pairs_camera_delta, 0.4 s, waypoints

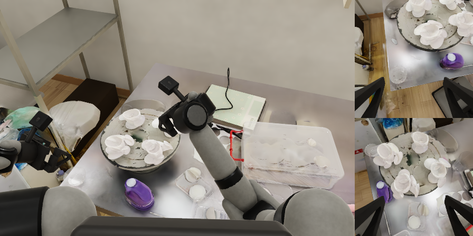R -17 3 846, -49 24 84, 64 -55 54, 90. L -353 96 823, 39 8 92, 84 36 -39, 88. Camera 906, -3 -71 -70

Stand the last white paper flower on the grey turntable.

done
